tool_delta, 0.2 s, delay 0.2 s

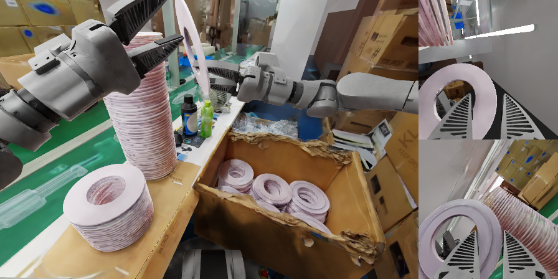R -24 124 468, -98 -15 11, -5 79 61, 54. L -69 5 374, 63 -39 68, -8 -90 -44, 65. Base. Camera 543, 1 59 81, 100 -2 0

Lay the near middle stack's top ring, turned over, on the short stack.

R500499501500500500486 L499501501500500500501 B500500500
